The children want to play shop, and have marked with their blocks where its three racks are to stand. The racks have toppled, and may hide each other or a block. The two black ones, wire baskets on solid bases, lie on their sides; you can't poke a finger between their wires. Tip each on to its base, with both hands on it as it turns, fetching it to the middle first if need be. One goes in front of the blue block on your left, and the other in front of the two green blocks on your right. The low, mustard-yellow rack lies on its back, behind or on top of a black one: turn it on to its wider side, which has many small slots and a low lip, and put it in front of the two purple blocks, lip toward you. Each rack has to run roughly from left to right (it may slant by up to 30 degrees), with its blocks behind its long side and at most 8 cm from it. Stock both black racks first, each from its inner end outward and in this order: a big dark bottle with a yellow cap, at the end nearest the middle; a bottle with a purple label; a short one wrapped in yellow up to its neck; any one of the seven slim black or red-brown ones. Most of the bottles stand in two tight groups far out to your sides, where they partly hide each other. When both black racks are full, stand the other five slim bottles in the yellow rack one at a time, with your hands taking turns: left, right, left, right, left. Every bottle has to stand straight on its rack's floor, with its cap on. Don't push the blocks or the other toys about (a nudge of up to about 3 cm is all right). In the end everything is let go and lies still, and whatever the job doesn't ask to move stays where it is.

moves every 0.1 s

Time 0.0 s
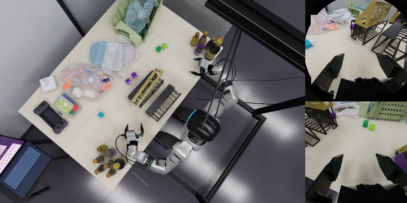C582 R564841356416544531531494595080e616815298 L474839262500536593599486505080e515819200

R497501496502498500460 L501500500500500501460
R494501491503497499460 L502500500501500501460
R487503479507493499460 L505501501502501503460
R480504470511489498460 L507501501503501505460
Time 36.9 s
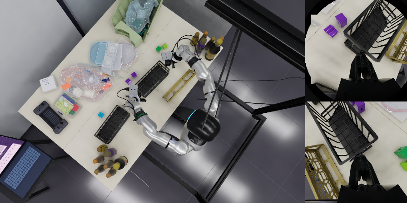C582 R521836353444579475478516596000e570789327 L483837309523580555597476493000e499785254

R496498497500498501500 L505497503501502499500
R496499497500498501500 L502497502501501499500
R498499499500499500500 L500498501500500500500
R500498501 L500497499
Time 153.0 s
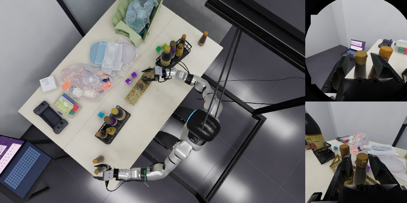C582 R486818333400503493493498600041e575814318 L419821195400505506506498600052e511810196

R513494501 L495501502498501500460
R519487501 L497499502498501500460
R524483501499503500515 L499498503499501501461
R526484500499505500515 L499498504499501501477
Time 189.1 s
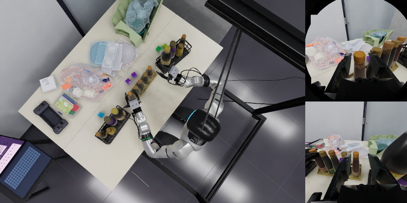C582 R510805340413508548548499588041e595810319 L467819310461506592592500539043e502816224

L499506498
L499504499
L499503499
L501500498
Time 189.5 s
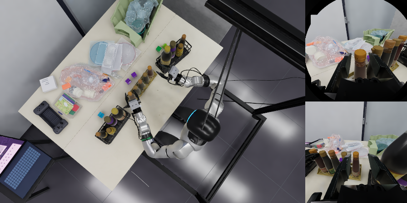C582 R510805340413508548548499588041e595810319 L467820310460507591592499540043e502816224

L502497496
L505490490
L506484485
L509479480
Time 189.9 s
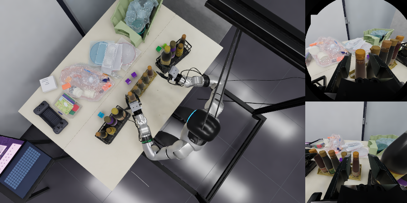C582 R510805340413508548548499588041e595810319 L469817306460507591592501540043e502815220

L511476478502501500500
L513475473503502500500
L514474469503504500500
L510479477502504500500
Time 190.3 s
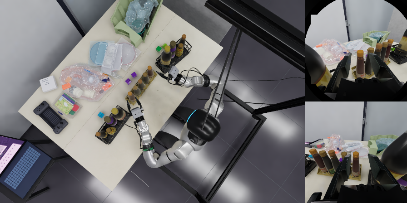C582 R510805340413508548548499588041e595810319 L472810296461506592592501539043e502812210

L507485487502503499500
L504491493501502499500
L502495491
L501496494499501499500
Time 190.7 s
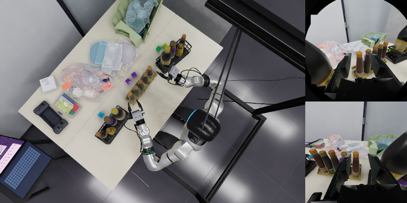C582 R510805340413508548548499588041e595810319 L473807293464504593593500536043e503810207

L501498496
hold
L499499498
hold
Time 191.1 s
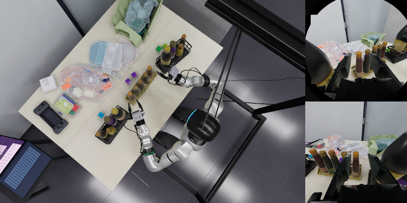C582 R510805340413508548548499588041e595810319 L474806292464505593593499536043e503809206

hold
hold
hold
hold
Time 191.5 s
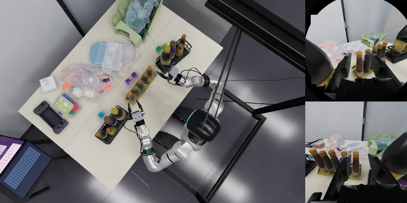C582 R510805340413508548548499588041e595810319 L474806292464505593593499536043e503809206

hold
hold
hold
hold
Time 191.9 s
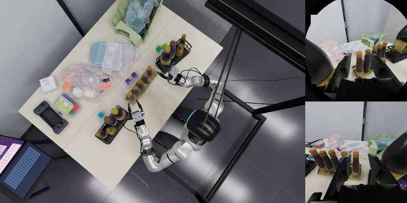C582 R510805340413508548548499588041e595810319 L474806292464505593593499536043e503809206

hold
hold
hold
hold
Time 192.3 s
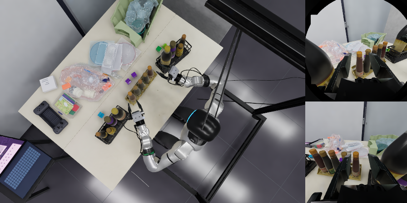C582 R510805340413508548548499588041e595810319 L473806292464505593593499536043e503809206

hold
hold
hold
hold
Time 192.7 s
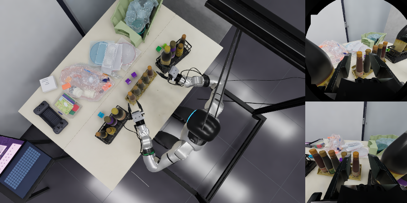C582 R510805340413508548548499588041e595810319 L473806292464505593593499536043e503809206

done
